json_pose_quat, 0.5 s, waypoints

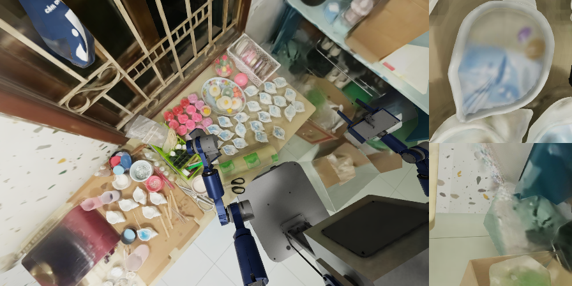R 387 -405 116, 92 -1 -39, 10 -96 27, 86. L 535 264 52, 5 -29 -96, -98 -19 1, 76. Camera 423 316 913, 13 -7 -99, -45 -89 0
{"right": {"position": [0.387, -0.405, 0.116], "rotation": [0.084, 0.825, 0.118, 0.546], "gripper": 0.086}, "left": {"position": [0.535, 0.264, 0.052], "rotation": [0.099, 0.762, -0.630, 0.112], "gripper": 0.076}}

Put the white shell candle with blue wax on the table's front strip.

{"right": {"rotation": [0.084, 0.825, 0.119, 0.546]}, "left": {"position": [0.534, 0.264, 0.029], "rotation": [0.099, 0.761, -0.632, 0.111]}}
